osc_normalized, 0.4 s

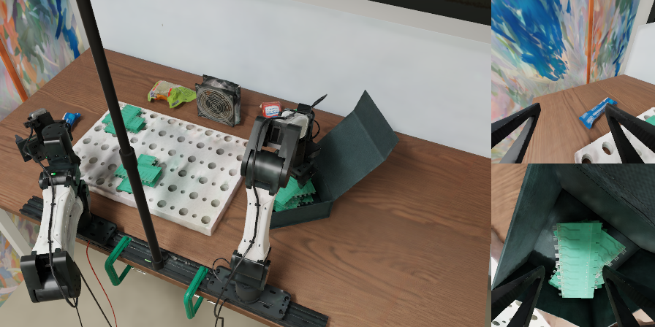R 359 -229 75, 11 1 -99, -32 -95 -5, 81. L 121 445 207, 36 93 -6, 93 -36 -6, 91. Camera -445 -429 1050, 61 26 -75, 40 -92 1

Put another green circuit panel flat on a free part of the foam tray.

[0.009, 0.001, 0.006, 0.000, -0.005, 0.008, -0.78, 0.000, 0.000, 0.000, 0.000, 0.000, 0.000, -1.00]
